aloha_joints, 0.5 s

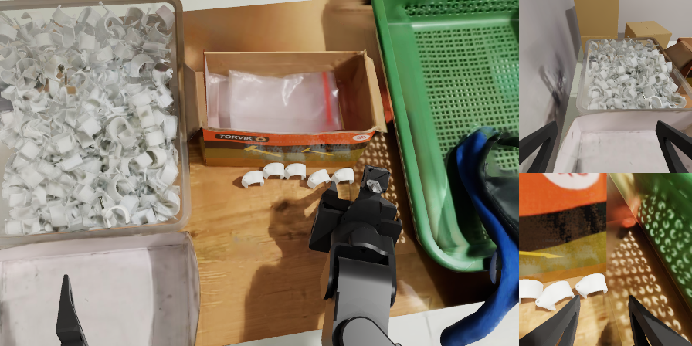R joints -25 9 42 -74 -23 -51 34, 547 -152 14, 78 -22 -59, -26 -97 2, 48. L joints -2 -6 3 114 5 0 -42, 438 241 144, 93 2 -36, 1 -100 -3, 99. Camera 373 56 709, 29 -12 -95, -10 -99 9
[-0.042, -0.106, 0.048, 1.984, 0.088, -0.007, -0.738, 0.99, -0.436, 0.149, 0.726, -1.288, -0.407, -0.896, 0.597, 0.48]

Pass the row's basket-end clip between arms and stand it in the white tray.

[-0.042, -0.106, 0.048, 1.984, 0.088, -0.007, -0.738, 0.99, -0.442, 0.151, 0.724, -1.291, -0.407, -0.895, 0.599, 0.29]
